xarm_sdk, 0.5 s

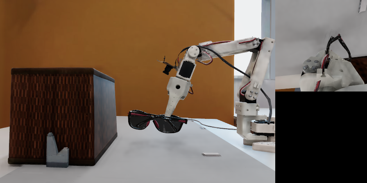R 209 -2 64, 34 0 -94, 11 99 4, 3. Camera 233 565 112, 9 -100 1, -100 -8 2
arm.set_servo_cartesian([209.4, -2.0, 64.4, 177.7, 20.0, 172.9])
arm.set_gripper_position(24)

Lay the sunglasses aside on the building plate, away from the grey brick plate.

arm.set_servo_cartesian([218.2, -109.9, 57.3, 182.6, 22.0, 161.8])
arm.set_gripper_position(0)
